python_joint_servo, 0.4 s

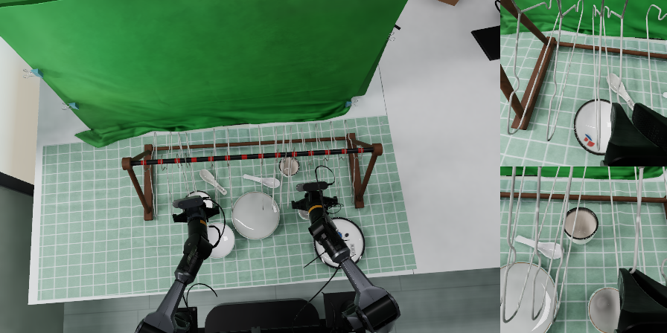R joints 26 91 -68 -26 40 38, 400 -177 177, 61 -2 -79, 3 -100 5, 2. L joints -27 84 -62 44 38 -62, 394 205 196, 71 10 -69, 13 -99 -1, 16. Camera 165 41 1524, 24 -2 -97, -7 -100 0
right.servo_j([0.446, 1.591, -1.185, -0.461, 0.699, 0.655])
right.gripper.move(0.002)
left.servo_j([-0.466, 1.470, -1.080, 0.765, 0.666, -1.077])
left.gripper.move(0.016)

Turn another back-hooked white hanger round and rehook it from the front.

right.servo_j([0.437, 1.642, -1.199, -0.489, 0.632, 0.737])
right.gripper.move(0.000)
left.servo_j([-0.466, 1.470, -1.080, 0.765, 0.663, -1.077])
left.gripper.move(0.015)
